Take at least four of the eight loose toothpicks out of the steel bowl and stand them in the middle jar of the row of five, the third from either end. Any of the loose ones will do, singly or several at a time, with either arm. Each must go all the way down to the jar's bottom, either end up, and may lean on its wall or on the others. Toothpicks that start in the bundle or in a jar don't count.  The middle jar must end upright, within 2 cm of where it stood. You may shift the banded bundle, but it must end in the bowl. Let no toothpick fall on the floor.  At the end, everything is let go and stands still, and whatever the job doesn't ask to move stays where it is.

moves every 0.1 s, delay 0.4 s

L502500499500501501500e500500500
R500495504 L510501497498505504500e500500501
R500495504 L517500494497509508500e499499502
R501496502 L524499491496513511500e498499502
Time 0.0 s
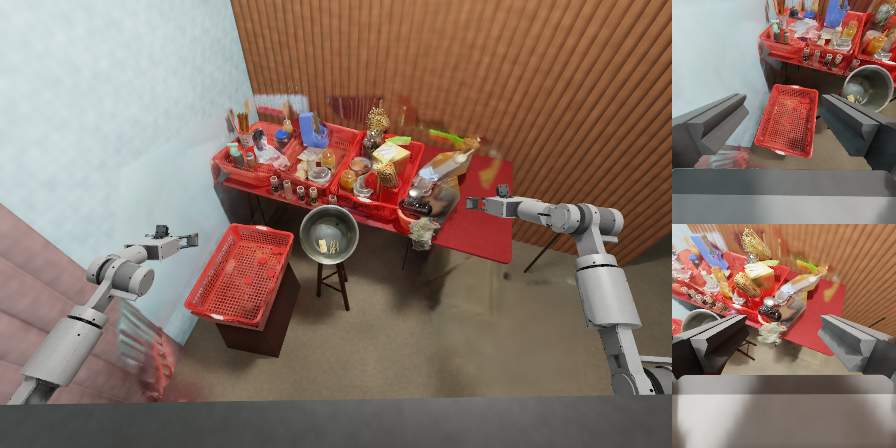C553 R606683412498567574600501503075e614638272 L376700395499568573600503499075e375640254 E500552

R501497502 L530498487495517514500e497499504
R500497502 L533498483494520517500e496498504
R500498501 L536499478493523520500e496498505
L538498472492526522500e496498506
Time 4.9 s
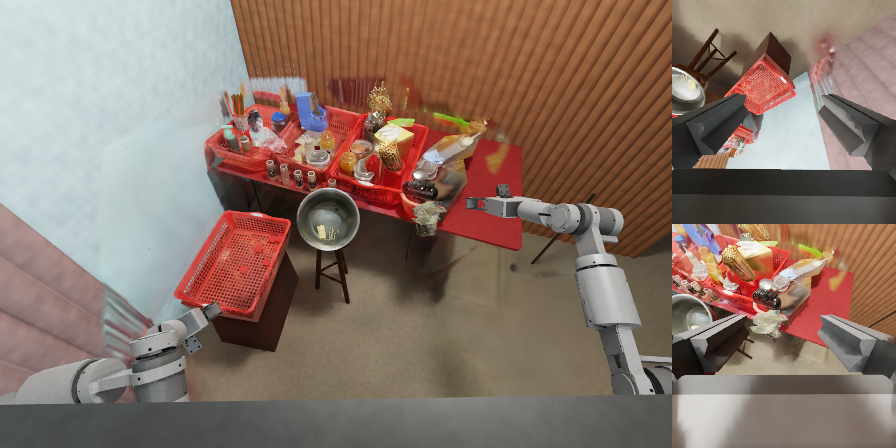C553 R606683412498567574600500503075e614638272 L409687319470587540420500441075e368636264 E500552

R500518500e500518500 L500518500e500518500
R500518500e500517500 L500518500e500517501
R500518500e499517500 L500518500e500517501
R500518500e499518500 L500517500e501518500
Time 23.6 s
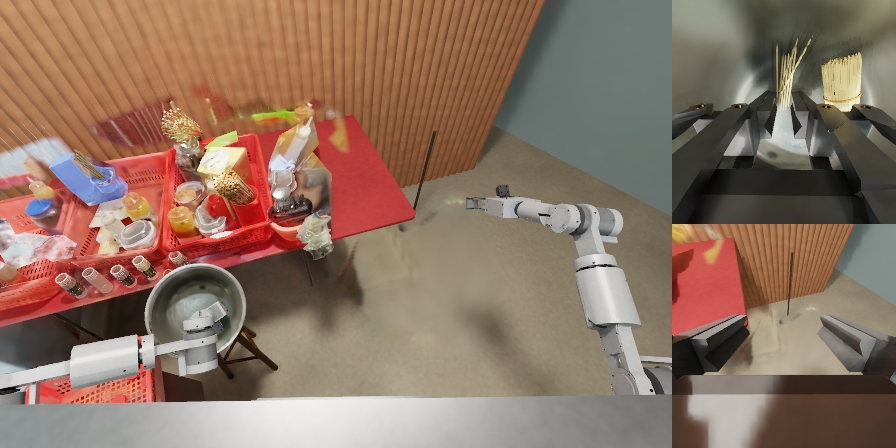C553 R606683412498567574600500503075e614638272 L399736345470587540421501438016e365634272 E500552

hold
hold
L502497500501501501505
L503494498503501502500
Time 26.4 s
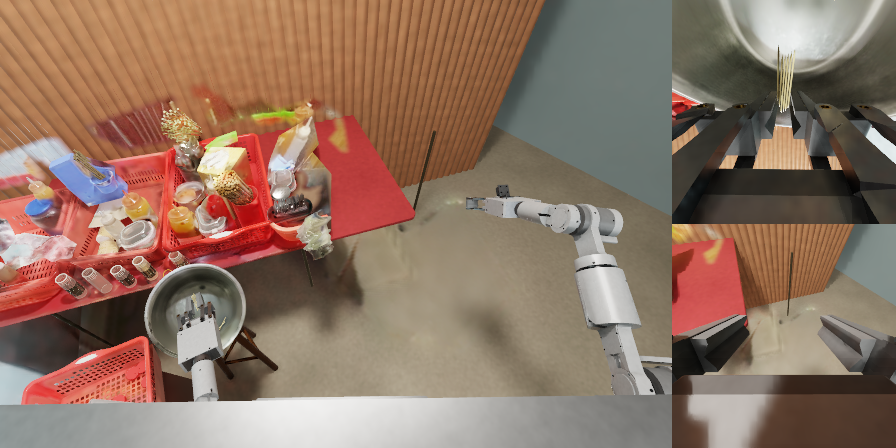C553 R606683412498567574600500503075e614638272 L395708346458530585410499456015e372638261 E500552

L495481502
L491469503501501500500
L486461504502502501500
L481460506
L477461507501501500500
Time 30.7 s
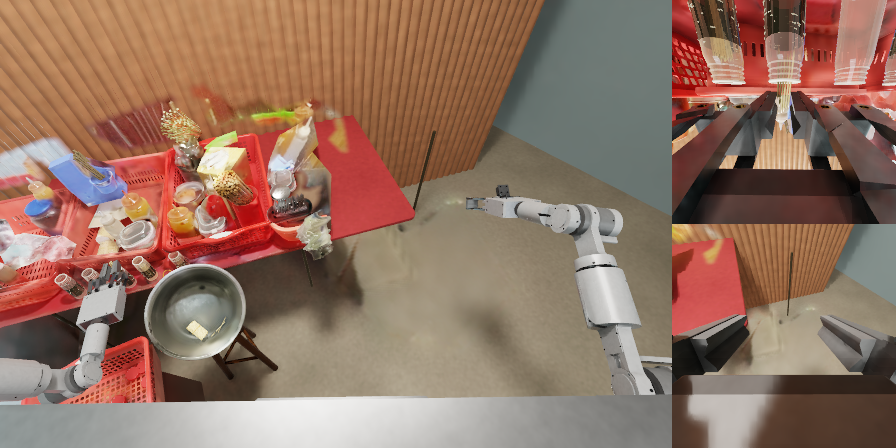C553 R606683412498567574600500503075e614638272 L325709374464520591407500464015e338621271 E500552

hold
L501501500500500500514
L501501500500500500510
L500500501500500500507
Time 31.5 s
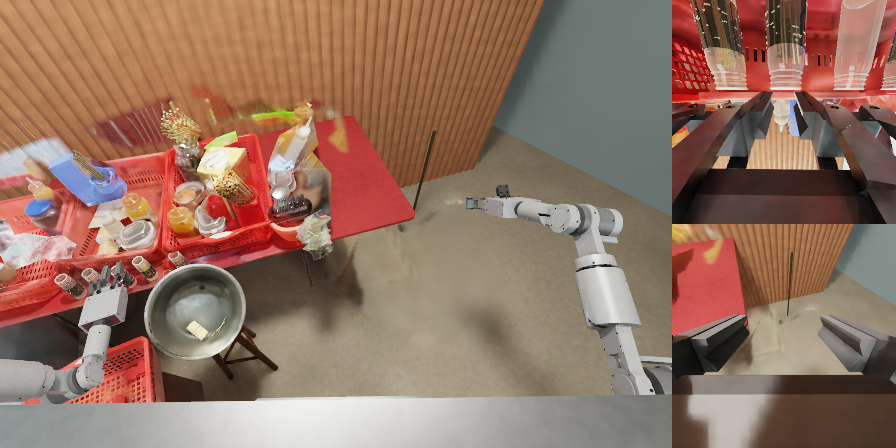C553 R606683412498567574600500503075e614638272 L325710374464520591407500464024e339622271 E500552

L502485496
L505479487
L506475479
L509480472
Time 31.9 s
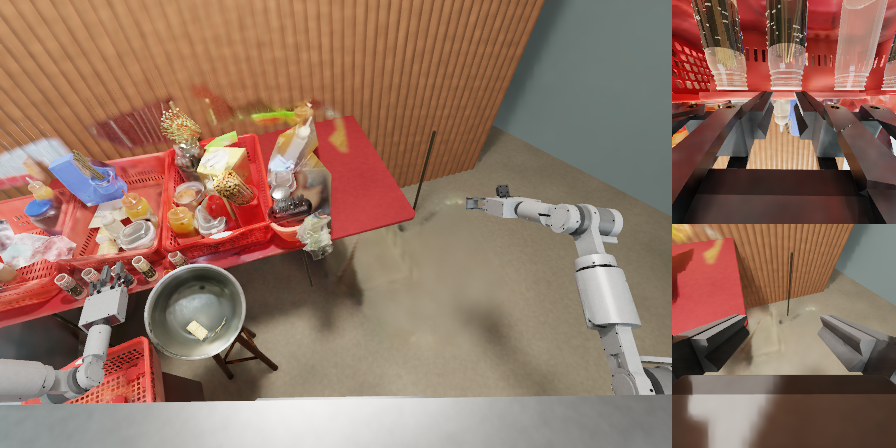C553 R606683412498567574600500503075e614638272 L327709373465521591407501464024e337621271 E500552

L511487468
L507493476
L505497485
L502499493
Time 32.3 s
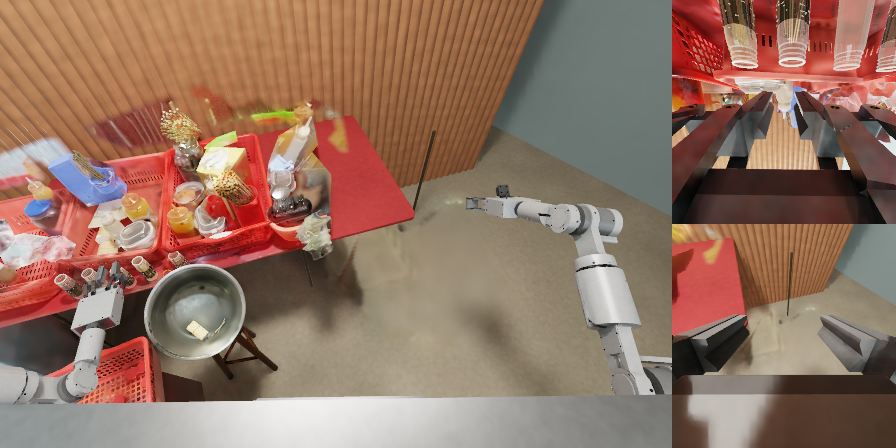C553 R606683412498567574600500503075e614638272 L330699365465520591407500464024e330616267 E500552

hold
hold
hold
hold
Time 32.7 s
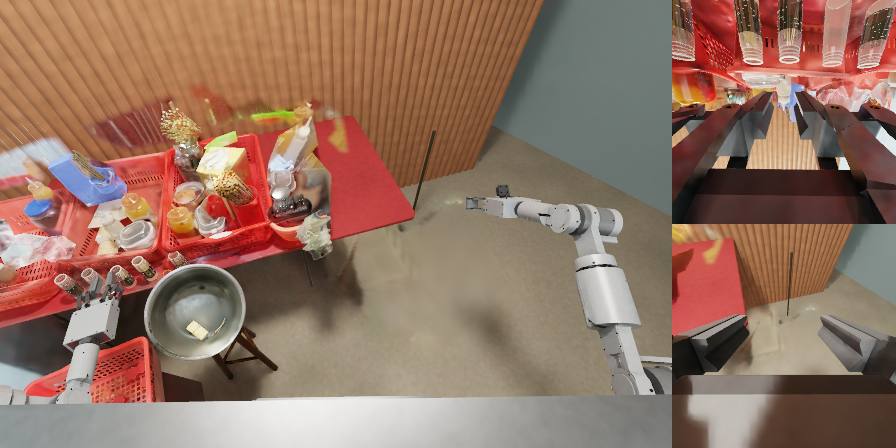C553 R606683412498567574600500503075e614638272 L333697358465521591407501464024e328615264 E500552

hold
hold
hold
hold
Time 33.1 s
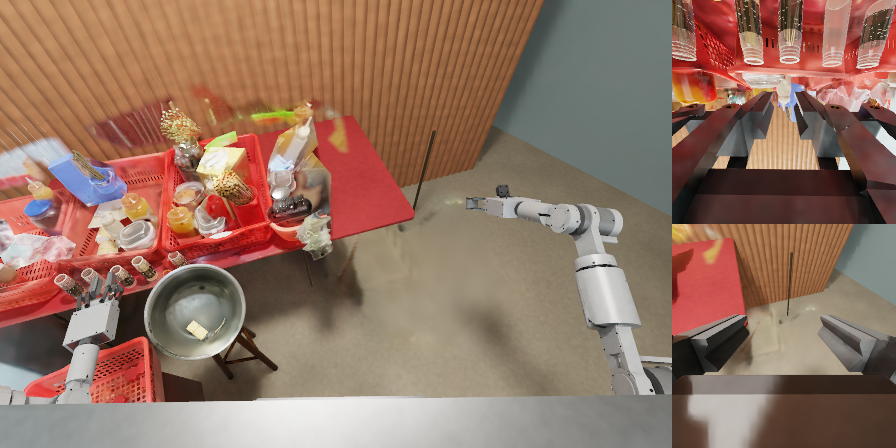C553 R606683412498567574600500503075e614638272 L333697358465521591407501464024e328615263 E500552

hold
hold
hold
hold
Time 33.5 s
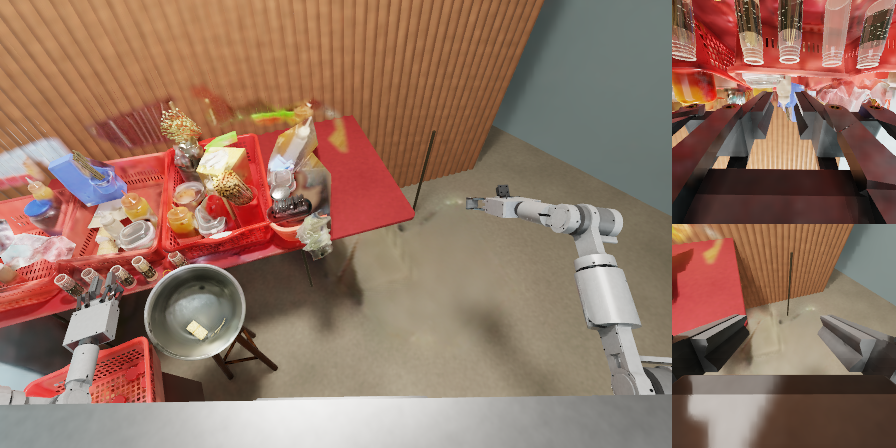C553 R606683412498567574600500503075e614638272 L333697358465521591407500464024e328615263 E500552

hold
hold
hold
hold
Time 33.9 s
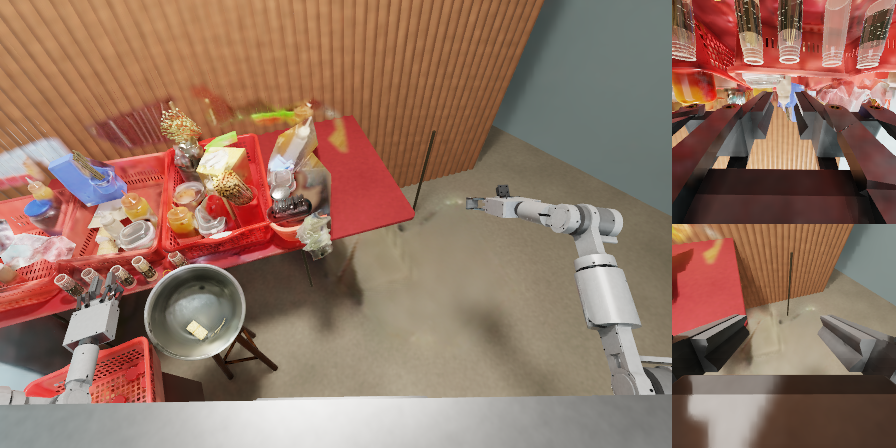C553 R606683412498567574600500503075e614638272 L333697358465521591407500464024e328615263 E500552

done
